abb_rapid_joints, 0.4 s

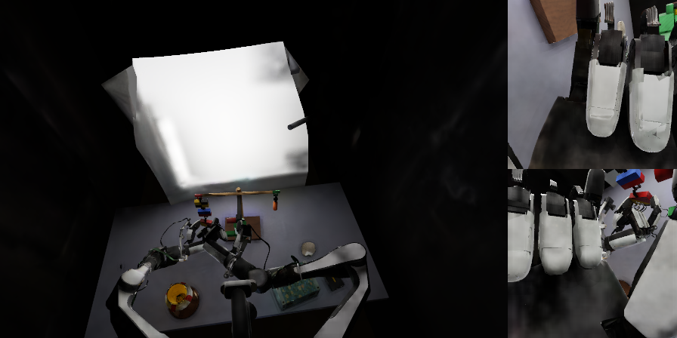R joints -13 -77 29 -100 -46 -70, 422 40 324, 85 -21 -48, -24 -97 0, 66, tips 41 113 69, 43 20 77, 27 72 3, 40 72 -13, 54 69 -27. L joints 54 -82 109 53 -71 128, 549 154 101, 92 -27 -28, -28 -96 0, 52, tips 29 -102 69, 26 -24 72, 28 -67 7, 43 -64 -4, 59 -60 -15. Camera -71 -33 1175, 65 -4 -76, -9 -100 -3
T_ROB_R: MoveAbsJ [-12.6,-77.1,29.2,-100.1,-46.3,-70.4], vmax, fine, tool0;
T_ROB_R: g_MoveTo 66.3;
T_ROB_R: Set_thumb [41.3,112.6,68.6];
T_ROB_R: Set_index [43.3,20.4,76.8];
T_ROB_R: Set_middle [27.2,71.9,3.0];
T_ROB_R: Set_ring [40.3,72.1,-12.6];
T_ROB_R: Set_little [53.5,69.0,-27.0];
T_ROB_L: MoveAbsJ [54.2,-81.8,108.9,52.6,-71.1,127.8], vmax, fine, tool0;
T_ROB_L: g_MoveTo 52.1;
T_ROB_L: Set_thumb [28.6,-102.3,69.5];
T_ROB_L: Set_index [26.0,-24.0,72.2];
T_ROB_L: Set_middle [27.6,-67.2,6.7];
T_ROB_L: Set_ring [42.8,-63.9,-4.4];
T_ROB_L: Set_little [59.3,-59.8,-14.6];

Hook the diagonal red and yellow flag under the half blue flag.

T_ROB_R: g_MoveTo 70.7;
T_ROB_R: Set_thumb [41.4,112.1,68.6];
T_ROB_L: MoveAbsJ [53.1,-83.7,112.7,53.8,-72.0,126.0], vmax, fine, tool0;
T_ROB_L: g_MoveTo 34.2;
T_ROB_L: Set_thumb [28.6,-102.4,69.5];
